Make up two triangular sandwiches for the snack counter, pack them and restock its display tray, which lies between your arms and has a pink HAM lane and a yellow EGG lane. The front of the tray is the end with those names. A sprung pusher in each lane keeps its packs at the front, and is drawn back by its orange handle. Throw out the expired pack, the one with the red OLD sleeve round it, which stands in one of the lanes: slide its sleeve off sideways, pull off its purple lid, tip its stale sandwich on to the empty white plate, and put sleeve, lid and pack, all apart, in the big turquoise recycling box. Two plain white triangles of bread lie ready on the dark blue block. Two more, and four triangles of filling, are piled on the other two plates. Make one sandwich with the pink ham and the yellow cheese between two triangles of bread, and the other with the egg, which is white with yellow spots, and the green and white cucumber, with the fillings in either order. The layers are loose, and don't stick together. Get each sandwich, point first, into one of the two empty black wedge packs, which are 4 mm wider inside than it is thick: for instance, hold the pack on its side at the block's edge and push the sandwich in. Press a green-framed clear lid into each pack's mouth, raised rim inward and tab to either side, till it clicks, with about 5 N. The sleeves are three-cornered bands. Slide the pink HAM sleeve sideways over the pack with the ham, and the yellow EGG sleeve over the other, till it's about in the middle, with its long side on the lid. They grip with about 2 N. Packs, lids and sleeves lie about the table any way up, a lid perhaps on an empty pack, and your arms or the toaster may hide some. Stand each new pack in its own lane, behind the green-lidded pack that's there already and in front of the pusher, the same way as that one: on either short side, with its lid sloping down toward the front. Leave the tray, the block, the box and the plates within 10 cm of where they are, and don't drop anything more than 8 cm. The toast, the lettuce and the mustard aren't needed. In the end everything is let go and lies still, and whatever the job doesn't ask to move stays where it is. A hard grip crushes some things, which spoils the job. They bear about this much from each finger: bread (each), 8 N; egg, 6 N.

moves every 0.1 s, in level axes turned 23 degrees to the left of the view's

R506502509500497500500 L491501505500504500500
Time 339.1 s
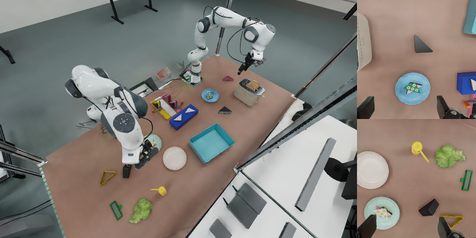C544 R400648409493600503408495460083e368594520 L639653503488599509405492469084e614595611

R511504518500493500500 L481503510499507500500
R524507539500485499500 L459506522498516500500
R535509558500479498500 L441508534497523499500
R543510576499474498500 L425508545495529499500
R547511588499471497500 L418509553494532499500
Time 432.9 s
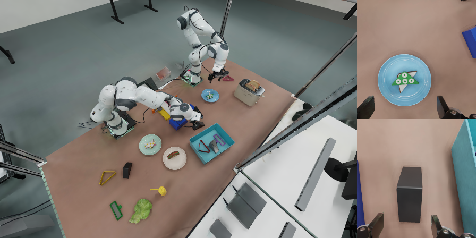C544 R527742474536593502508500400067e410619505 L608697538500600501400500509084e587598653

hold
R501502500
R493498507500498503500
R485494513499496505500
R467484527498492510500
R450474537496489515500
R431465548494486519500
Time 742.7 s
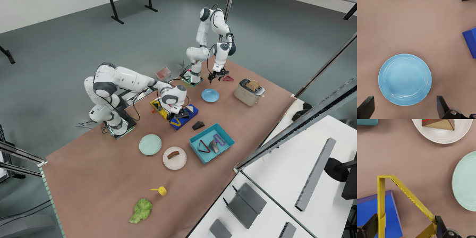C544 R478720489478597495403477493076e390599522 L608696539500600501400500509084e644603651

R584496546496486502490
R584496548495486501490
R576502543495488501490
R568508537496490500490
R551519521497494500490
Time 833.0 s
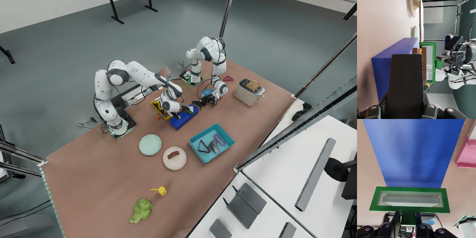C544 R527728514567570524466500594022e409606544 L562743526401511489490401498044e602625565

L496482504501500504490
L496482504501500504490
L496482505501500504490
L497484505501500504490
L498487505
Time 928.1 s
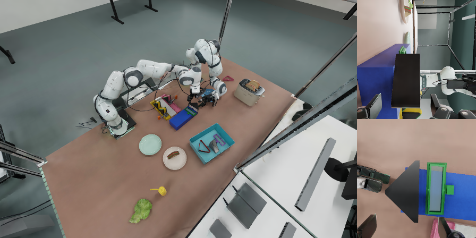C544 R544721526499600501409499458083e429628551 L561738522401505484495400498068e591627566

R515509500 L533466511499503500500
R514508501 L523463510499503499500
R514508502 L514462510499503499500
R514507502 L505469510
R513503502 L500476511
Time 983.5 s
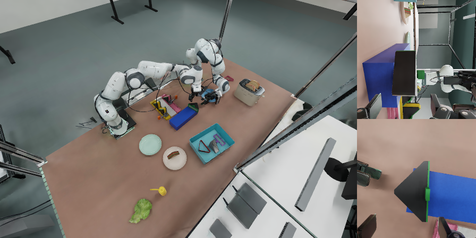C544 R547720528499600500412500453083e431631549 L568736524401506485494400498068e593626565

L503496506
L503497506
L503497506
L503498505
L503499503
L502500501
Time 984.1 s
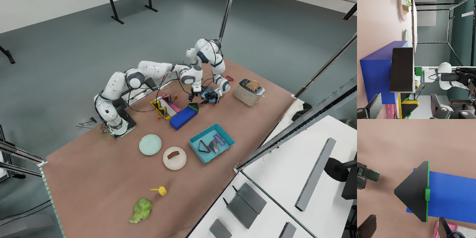C544 R547720528499600500412500453083e431631549 L569735526401505487495400499068e594626565

hold
hold
hold
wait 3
L501495501501499498500
L501490502502498497500
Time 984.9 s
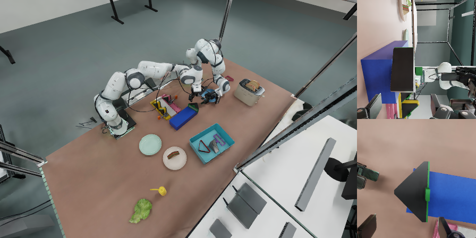C544 R547720528499600500412500453083e431631549 L569735526401505487495400499068e593626566

L502478505504497494500
L500466507506495491500
L499454509509493489516
L497444510510491488516
L502440511511489487515
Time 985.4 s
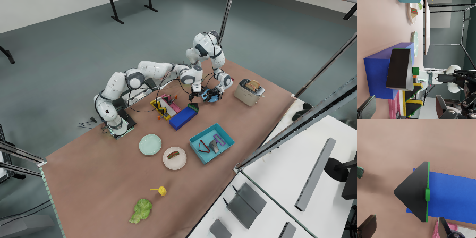C544 R547720527499600500412500453083e431631549 L574727526403521485480402493083e595613579

L507439510512487487500
R501502499 L515440508513485488500
R501503498 L519440506513484489500
R503508496 L524439505513483490500e625489653
R504511494 L529436502511482490500e596507641
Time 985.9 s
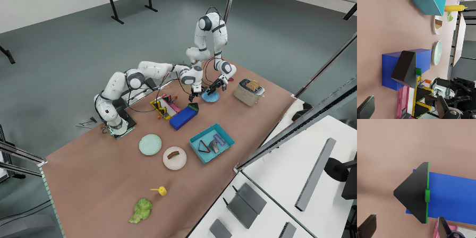C544 R547721527499600500412499453083e431631549 L584714528415548481457414473084e620595619

R505515492 L540436501510481488500
R507517491 L551442502510481485500
R508518490 L560452505512482482500
R509518491 L565460506513482480500
R509516492 L569466511514482479500
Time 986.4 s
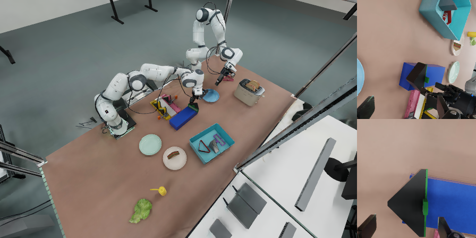C544 R548727523498600500412498453083e433635548 L608697529433570476445431453084e629598651

R510514493 L570469516514483480500
R509510496 L573475526514483480500
R509506498 L575480533514483480500
R508503500500499497500 L575486540513483481500
R507501502500499497500 L573490543513484481500
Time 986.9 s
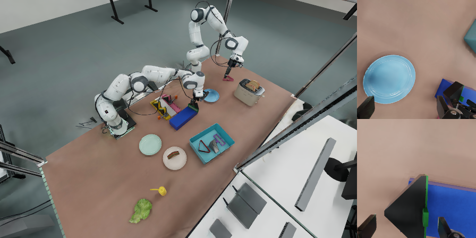C544 R549730521497600500412497453083e435638547 L640693542461590482439460432084e619598659

R506500502 L569498547511485483500
R506500502 L565505550510486484500
R506500501 L561513552509487485500
R504500501 L559518554508488486500
L554527553507489487500
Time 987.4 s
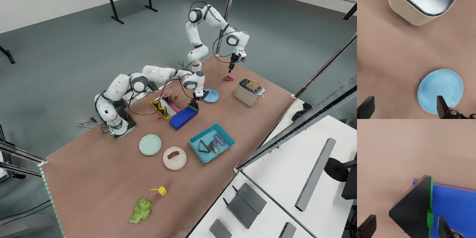C544 R550730522499600500412499452083e435639547 L666698561481598493441483421084e612598661

L553534551505489488500
L550545545503491490500e499498496
R498500500 L548554542502492492500
R497500500 L546561538501494493500
R497500500 L546565536502496494500
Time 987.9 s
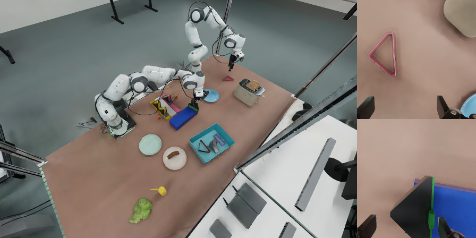C544 R551731522500600500412500452083e435639546 L688716584495600498449496414084e612598658

R497500499 L542565532502497495500
R497500499 L539564528502498495500
R497500499 L531559520502499496500
R498499499 L524556512501499497500
R498499500 L516546502
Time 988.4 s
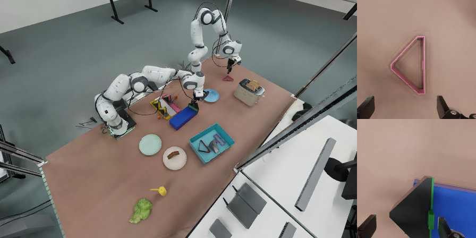C544 R551731522500600500412500452083e435639546 L700738597498600500450499414084e622594640

R498498500 L513537498
R498498500 L510524495
R498498500 L508513493
R498498500 L508504491499498498500
R498498500 L507499489498497498500
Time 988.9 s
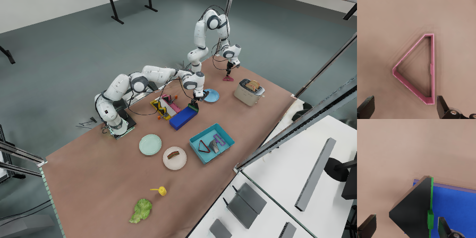C544 R551731522500600500412500452083e435638546 L702746599498600503449502414084e628595625

L506497488497497498500
L504497488496497498500
L503498489497497498500
L502498490497498499500
L501499493
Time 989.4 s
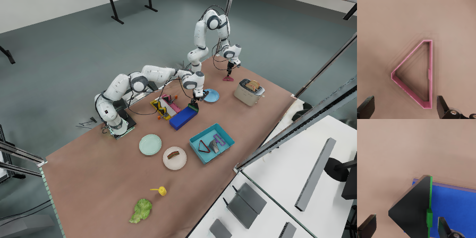C544 R550730522500600500412500452083e435638546 L703746597499600501450501413084e628595624

L500499496
hold
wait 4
R501501499 L502503498501500499500
R501503499 L503506496503500498500
R501505499 L507514493506500496500
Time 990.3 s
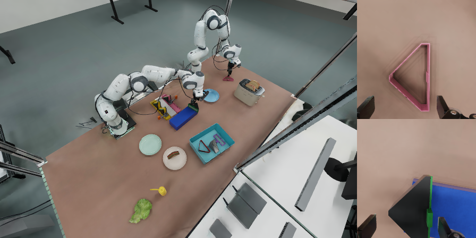C544 R550730522500600500412500452083e435638547 L704746595500600500451500413084e628595622

R501508499 L510521491510501495500
R501511499 L512526492512501495500
R502513499 L513529495513501495500
R502515499 L511527499511501496500
R503517500 L509524502508501497500
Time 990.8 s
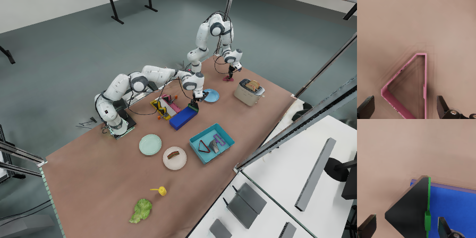C544 R549733521500600500412500453083e435638547 L706753591506599509451511414084e630599607

R504519501 L506520504505500499500
R505520501 L504516505
R505520501 L504511507
R505519501 L504508507
R505517501 L504505508
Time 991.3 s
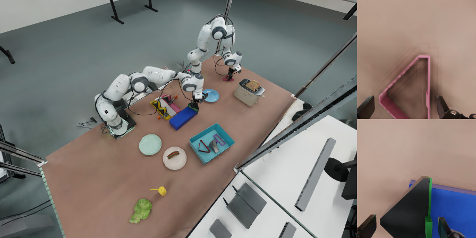C544 R549737521499600499412499452083e435639547 L707757592507599512451514414084e632602600

R505514501 L504504508
R505511501 L504504507
R505509501 L503504506
R505507501 L502505505
R505507501 L501505503
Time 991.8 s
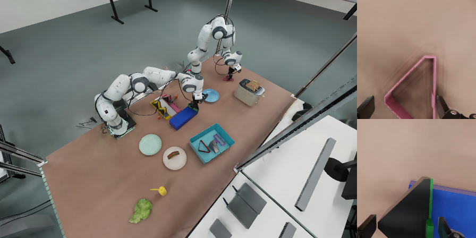C544 R549739521499600499412499452083e436640547 L708757594507599512451514414084e633602600

R505506501 L501507503498500502500
R505505501 L500508502497500503500
R505502501 L500510503495500504500
R505500501 L501510503494500504500
R505498501 L500510502493500504500
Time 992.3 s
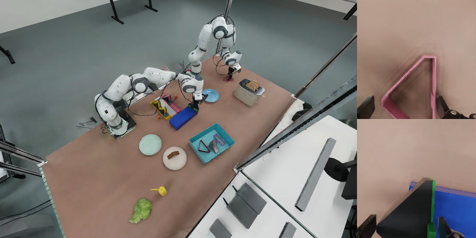C544 R550741521499600499412499452083e436641547 L708759594503600506450507413084e636602602

R503498501 L500509501493500504500
L500507501495499504500
L500506500497499503500
L499505500498499503500
R498500501 L498504499
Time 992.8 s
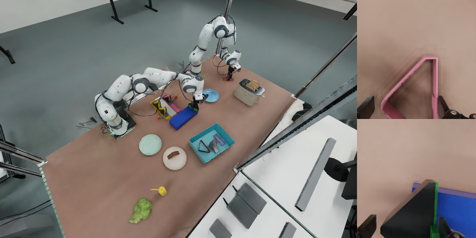C544 R551741521501600500412500452083e437642547 L709760594502600501451502413084e639603603

R498500502 L497504500
R498500501 L497504500
L496504500
L497504500
L499503501
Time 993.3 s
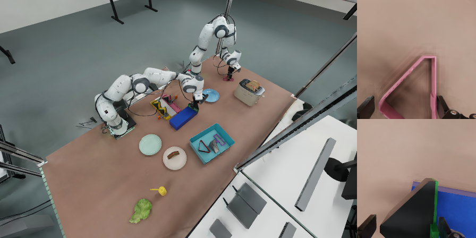C544 R550741521500600500412500452083e437642547 L708761594500600500451500413084e639603604

L500502501
hold
hold
hold
hold
hold
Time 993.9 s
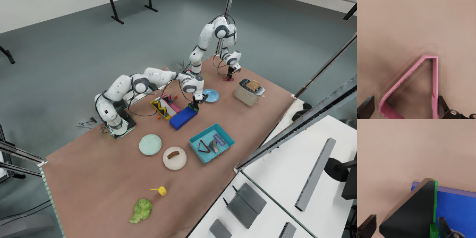C544 R550741521500600500412500452083e437642546 L708761594499600500451500413084e640603603

R500499500500500500460 L500499500500500500460
R500499500500500500460 L500500500500500500460
R500500500500500500460 L500500500500500500460
R500500500500500500460 L499500500500500500460
R500500500500500500460 L499500500500500500460
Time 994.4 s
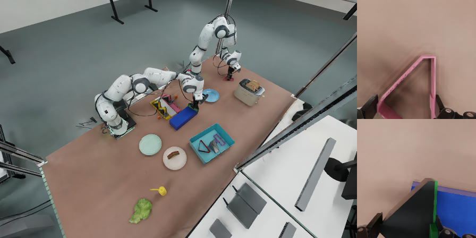C544 R550741521500600500412500452070e437642546 L708761594499600500451500413076e640603603

R500500500500500500460 L499500500500500500460
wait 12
R500498500 L499495500
R500496500 L499491500
R498494500 L499482500
R495492499500502500490 L500472500
R490491498500504500490 L499462498
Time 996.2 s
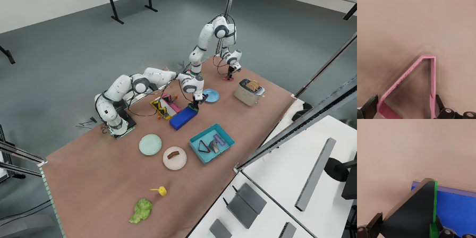C544 R550741521500600500412500452070e436642546 L709759595499600502450501414076e638602605

R484491497500506500490 L497455496
R478491496500509500490 L487451490498500499490
R472491497500510500490 L477451485
R471491498500511499490 L462450477497502500490
R470492499500510499490 L452450470496503500490
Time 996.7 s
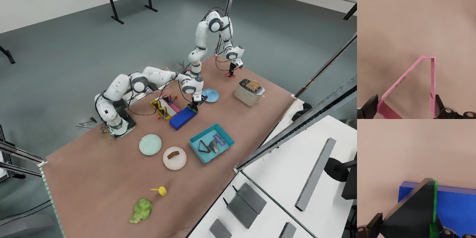C544 R547740519499600501409499458070e435639547 L707746592499600504448503415076e630596617

R473493501499509499490 L447449467496504500490
R477494501499507499490 L445448465495505499490
R483496502499506498490 L445448465496505498490
R487497502499504498490 L447448467497505498490
R490499502499504498490 L448452470498505497490
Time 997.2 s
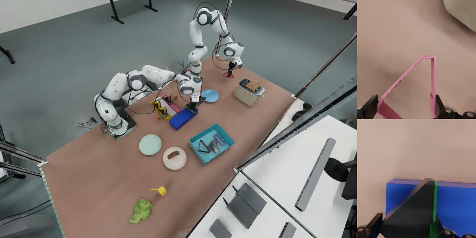C544 R542740519498600501407499463070e433634548 L686729577496600502440499420076e616594642

R491499502499503498490 L450457473498505497490e472512558
R491499502499503499490 L449467474499506496490e479512550
R491500501499503499490 L447475475499506496490
R491500502499503499490 L446483475500506496490
R491500502499503499490 L446488476500506496490
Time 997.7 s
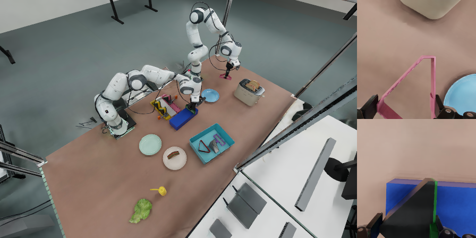C544 R542740519498600501407499463070e433634548 L666720566497600501431499427076e610596654

R491500501499503499514 L446490475499506496490
R491500501499503499514 L445490474499506497490
R490499501499502499514 L443490474498506498490
R490499501500502500511 L443489474498506498490
R490498500 L443489474498505498490
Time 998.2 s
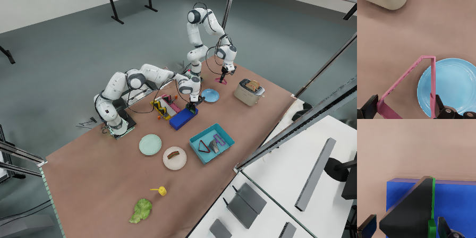C544 R541739520500600500406500465083e431632550 L645719556498600502423500436076e611596655

R492498499 L444489474499505498490
R496495498 L444489473499505498490
R499493498 L445490472499505499490
R500489499 L447490470499505499490
R499486499 L449491468499505498490
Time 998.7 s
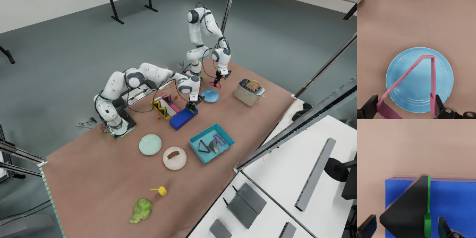C544 R540736520501600501406501466083e430629550 L623717547498600501416498446076e612596653

R498482499 L454493468500504498490
R496480499 L457495468500504498490
R495476499 L469497473
R495472498499499503500 L479498477
R496473498499499503500 L491498482
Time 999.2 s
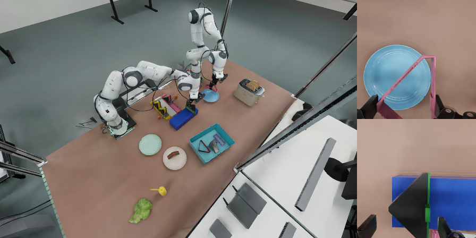C544 R541727520503600502406503467083e427626550 L608716541498600502412499452076e613594647

R496475497498499503500 L497497486499497498490
R497485496498499504500 L500497489499497498490
R497493495497499504500 L500497490499497498490
R498499494496499504500 L500497491499497498490
R498502493496499504500 L500497491499497498490
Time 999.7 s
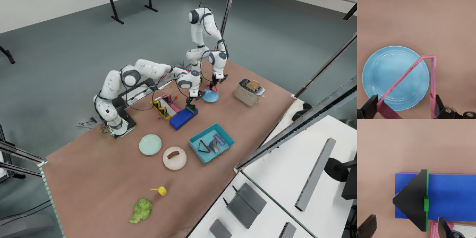C544 R540722521503600503406504467083e425623549 L608715539498600502412499452076e613594645

R498502493496499504500 L500498492499497498490
R498502492496499504500 L501499494
R500502493496499503500 L501500496
R503501494497499502500 L502501498
R505502496 L503500500
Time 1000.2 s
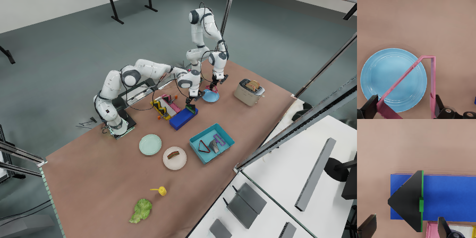C544 R538721520500600501406500466083e426623549 L607715537499600501414500450076e612593644

R505503497 L503500501
R505504497 L503499501
R503503497 L502499501
R502502497
R500500499
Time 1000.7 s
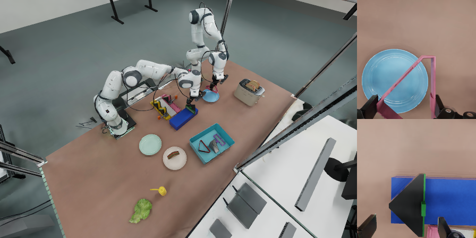C544 R540723519499600499406499466083e427625549 L608715537500600501413501450076e612593644

hold
R499498502
R499498503
R499498503
R499499503
R498499502
R498499502
R498499502
R498494502
R497488502
R485479496501498500500
R474472491501497500500
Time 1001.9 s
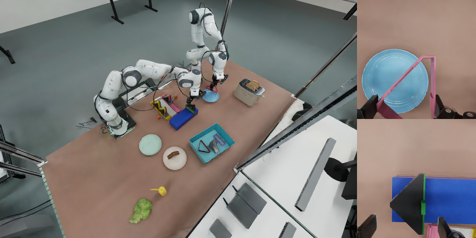C544 R540720519500600500406499466083e425623549 L608715537500600501413501450076e612593644

R450470480500494500500 L495499499
R428471471501491500500 L491500498500501500490
R410474467501489500500 L476500493502502499490
R401477468502489499500 L461501488503503497490
R397480471502488498500 L445502482505504496490
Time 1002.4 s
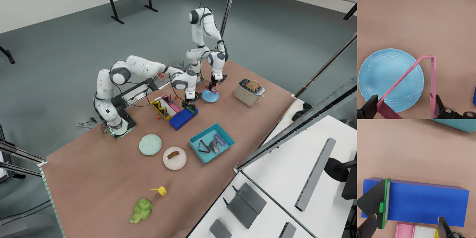C544 R518709505497600498410497457083e410608545 L603714536501600500413501452076e612593642

R397483474502488498500 L435505478507505495490
R399484476503487497500 L430508475510505495490
R401484477503487496500 L429511473511504495490
R404484477504487496500 L428513472511504495490
R406484478504487495500 L428514472511504495490
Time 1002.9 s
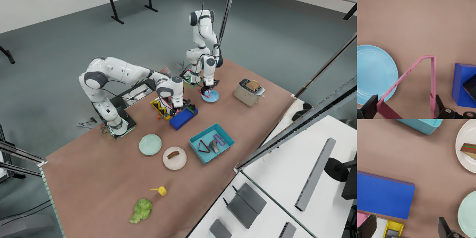C544 R483701490495600497416494446083e380594535 L579713529509600505410510457076e606592629

R416486482504487495500 L428514472511505495490
R425487485504488495500 L429514473511505495490
R446492494504491496500 L430513472511505494490
R463496500503493497500 L430514472511504494490
R480501505502495498500 L435516474510504495490
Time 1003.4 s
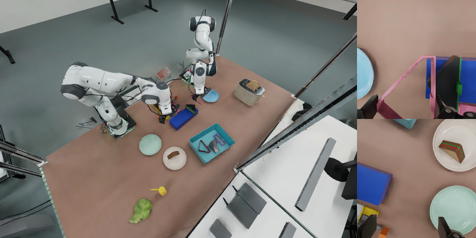C544 R461695483499600499421499439083e355593527 L555713521515598512409519464076e597596610

R490504506501496499500 L440520477510504495490
R495506505501497500500 L456525483508503497490
R496506504 L469528488507502498490
R497505504 L482527493506501499490
R497505504 L491524497505500499490
